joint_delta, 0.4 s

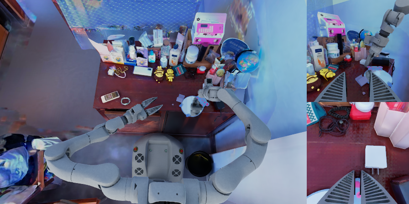R joints 10 -56 -96 -86 123 -41 -40, 641 -287 20, 41 0 -91, 0 -100 -1, 12. L joints 3 84 113 -125 -57 -22 -3, 493 37 170, 56 -80 -21, -82 -57 -1, 52. Camera 77 51 1323, 34 1 -94, 4 -100 0

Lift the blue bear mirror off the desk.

R497475500467502508489499 L500500500500500500500501
